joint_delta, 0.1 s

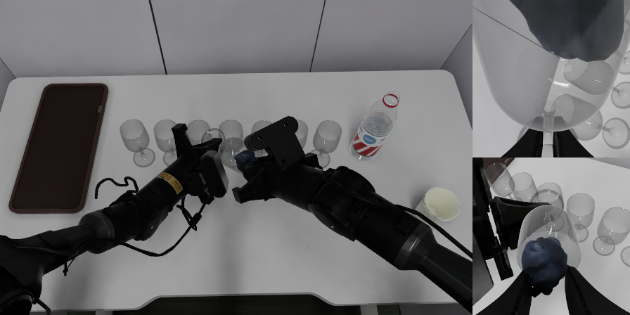R joints 45 84 -65 -9 33 24, 299 -27 260, 55 44 -71, 50 -86 -14, 24. L joints -35 97 -43 0 -31 59, 381 42 190, 77 -54 -33, -53 -27 -80, 7. Camera -4 1 866, 47 0 -88, 0 -100 0

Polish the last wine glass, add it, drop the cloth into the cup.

R496504495489507185476 L500500500500500500493
